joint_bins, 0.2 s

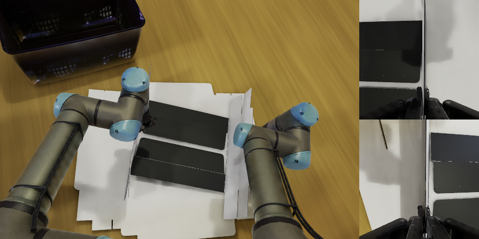R joints -106 -104 -106 -61 102 -3, 499 -466 138, 5 21 -98, 22 95 22, 4. L joints -103 -112 -91 -67 86 1, 573 -49 156, -1 -6 -100, 23 97 -6, 3. Camera 136 -5 1114, 43 -18 -88, -8 -98 16

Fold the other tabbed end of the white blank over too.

134 130 127 128 125 134 0 129 128 129 128 129 128 0
